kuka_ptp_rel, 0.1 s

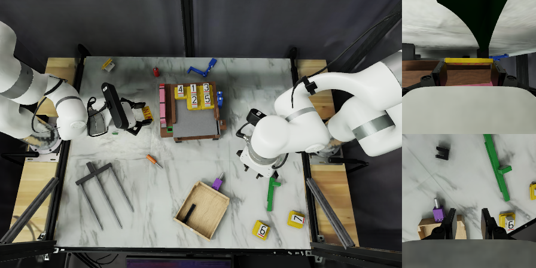R joints 22 -23 -34 6 58 -218, -147 -226 178, -8 -3 -100, -57 -82 7, 33. L joints 3 -4 -13 150 47 192, 92 148 61, 39 -80 -46, 91 42 2, 65. Camera -317 -66 991, 33 1 -94, 1 -100 0

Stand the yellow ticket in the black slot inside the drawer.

R: PTP_REL {A1 -3.03, A2 0.87, A3 -0.81, A4 4.33, A5 0.80, A6 -0.18}
R: GRIP(22.5)
L: PTP_REL {A1 -5.50, A2 -2.80, A3 1.77, A4 -4.70, A5 2.44, A6 3.66}
L: GRIP(25.1)
